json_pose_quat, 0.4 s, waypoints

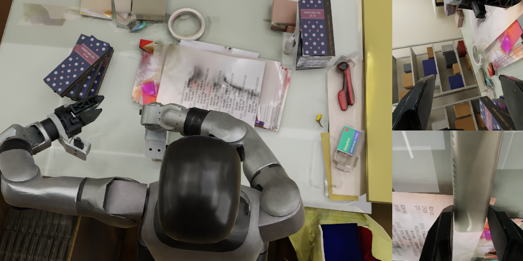R 256 121 38, 29 0 -96, -1 100 -1, 30. L 237 254 156, 66 -71 -26, -10 26 -96, 62. Camera -145 -7 1166, 32 4 -95, 11 -99 0
{"right": {"position": [0.256, 0.121, 0.038], "rotation": [0.144, -0.004, 0.990, -0.003], "gripper": 0.030}, "left": {"position": [0.237, 0.254, 0.156], "rotation": [0.251, -0.251, 0.753, -0.554], "gripper": 0.062}}

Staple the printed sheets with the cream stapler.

{"right": {"position": [0.231, 0.121, 0.043], "rotation": [0.161, -0.007, 0.987, -0.002], "gripper": 0.000}, "left": {"position": [0.237, 0.254, 0.155]}}
